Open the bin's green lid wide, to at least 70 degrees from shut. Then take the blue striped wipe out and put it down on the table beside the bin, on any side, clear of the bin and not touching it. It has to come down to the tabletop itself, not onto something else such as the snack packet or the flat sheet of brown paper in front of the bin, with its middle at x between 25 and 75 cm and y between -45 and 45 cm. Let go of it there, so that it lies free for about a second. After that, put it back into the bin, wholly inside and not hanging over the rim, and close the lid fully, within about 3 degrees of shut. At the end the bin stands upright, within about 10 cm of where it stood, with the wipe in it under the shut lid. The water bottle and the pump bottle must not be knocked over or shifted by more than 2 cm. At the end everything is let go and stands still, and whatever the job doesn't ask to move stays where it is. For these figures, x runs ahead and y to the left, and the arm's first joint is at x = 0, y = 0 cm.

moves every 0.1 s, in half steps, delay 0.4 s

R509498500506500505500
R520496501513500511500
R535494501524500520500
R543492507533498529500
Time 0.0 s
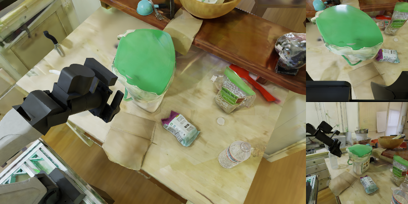C563 R466658329547569555575501434074

R547496513538494536495
R543502521541492540495
R537502524544490543500
R534496525546490542500
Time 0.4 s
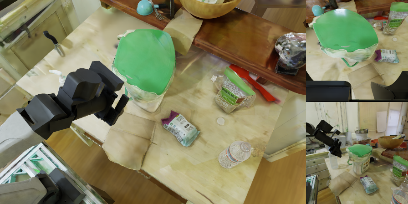C563 R471656327546567558573509432074

R537490524546490542495
R536488522545490539495
R523492522534490532500
R517496519532492531500
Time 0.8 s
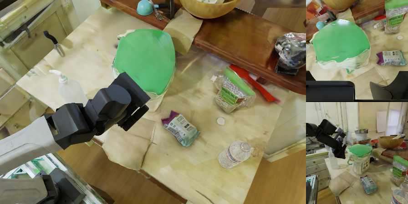C563 R480655326539562568569529434069

R516494517529492527500
R523496511529494527500
R523500507522496524500
R518502509520496523500
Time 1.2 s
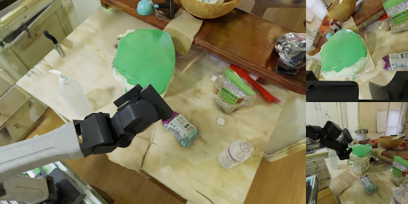C563 R487653328528552581563554444064

R514502509516496521500
R517504506516498521500
R521506503516498521500
R521508503515498520500
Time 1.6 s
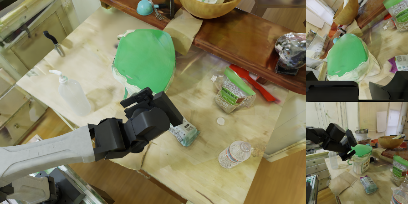C563 R491651328523544587558565451064

R513508504512498517500
R507508503507498512500
R503508504504498511500
R504512502504500511500
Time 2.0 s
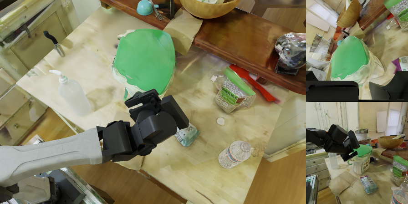C563 R493650329519538590554573458064

R504514502502500510500
R504514500502500510500
R504518500500500509500
R503514499501500507500
